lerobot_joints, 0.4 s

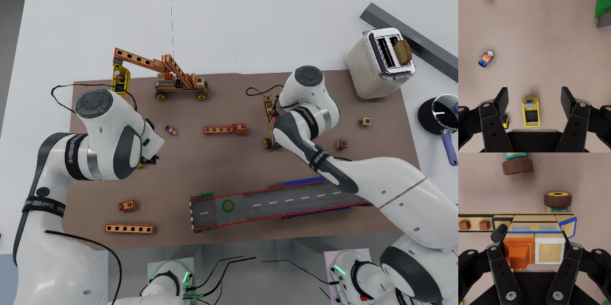R joints 29 29 -4 -81 3 109 112, 616 -76 127, -1 0 -100, -100 -9 1, 64. L joints -4 -8 -4 -115 -1 107 82, 517 379 226, 0 0 -100, -100 -7 0, 68. Camera 324 140 934, 23 -2 -97, -5 -100 1
{"right_j1.pos": 29.3, "right_j2.pos": 28.9, "right_j3.pos": -3.5, "right_j4.pos": -81.1, "right_j5.pos": 2.6, "right_j6.pos": 108.9, "right_j7.pos": 111.6, "right_grip.pos": 73, "left_j1.pos": -3.5, "left_j2.pos": -7.8, "left_j3.pos": -3.8, "left_j4.pos": -115.2, "left_j5.pos": -0.6, "left_j6.pos": 106.9, "left_j7.pos": 82.5, "left_grip.pos": 77}

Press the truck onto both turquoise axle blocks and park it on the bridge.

{"right_j1.pos": 29.0, "right_j2.pos": 28.7, "right_j3.pos": -3.0, "right_j4.pos": -81.5, "right_j5.pos": 2.4, "right_j6.pos": 109.4, "right_j7.pos": 111.9, "right_grip.pos": 27, "left_j1.pos": -3.5, "left_j2.pos": -7.8, "left_j3.pos": -3.8, "left_j4.pos": -115.2, "left_j5.pos": -0.6, "left_j6.pos": 106.9, "left_j7.pos": 82.5, "left_grip.pos": 78}
